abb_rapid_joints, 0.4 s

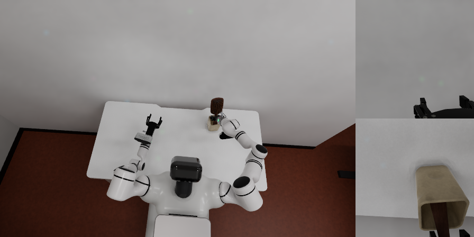R joints 48 93 50 54 49 -37 27, 559 -200 144, 60 13 -79, -19 98 2, 40. L joints -18 -119 -44 -28 128 60 9, 493 204 196, 98 -19 0, -19 -98 -8, 62. Camera -149 25 1437, 46 2 -89, 7 -100 1
T_ROB_R: MoveAbsJ [47.9,92.9,49.9,54.0,48.5,-36.9,27.3], vmax, fine, tool0;
T_ROB_R: g_MoveTo 39.9;
T_ROB_L: MoveAbsJ [-18.1,-118.8,-44.2,-28.0,128.1,59.5,9.1], vmax, fine, tool0;
T_ROB_L: g_MoveTo 62.0;

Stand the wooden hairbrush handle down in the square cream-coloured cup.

T_ROB_R: MoveAbsJ [47.0,95.2,49.4,50.8,47.9,-34.0,26.1], vmax, fine, tool0;
T_ROB_R: g_MoveTo 0.0;
